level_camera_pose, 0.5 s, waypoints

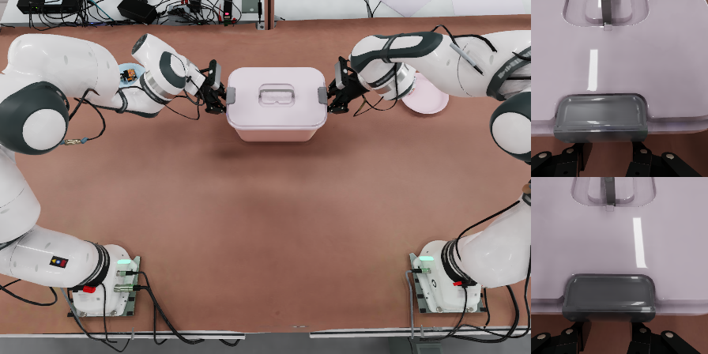R 196 943 622, -58 81 1, -2 -2 100, 43. L -137 945 623, 59 81 -2, -3 0 -100, 44. Camera 1044, -1 94 35, 100 1 0
R549736405442581501498498600043 L466736406559581498497500400044

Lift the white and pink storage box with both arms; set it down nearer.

R548728406442581500500500600043 L467728406559581499500500400043
